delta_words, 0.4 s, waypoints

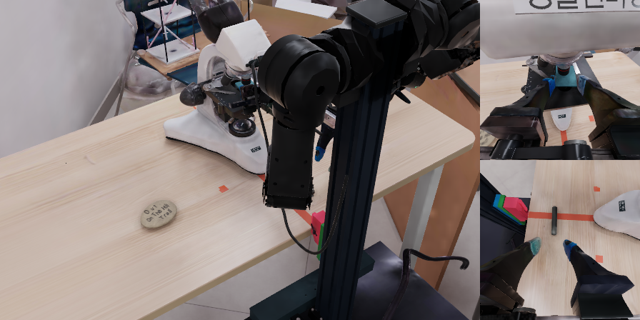R 190 882 1024, -56 70 -44, -61 0 79, 40. L 26 748 1123, -39 29 87, 91 0 41, 37. Camera 953, 0 65 76, 100 0 0

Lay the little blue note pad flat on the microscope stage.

R right 0 tipaway 0 L left 4 down 1 near 2 ccw 1 close 37
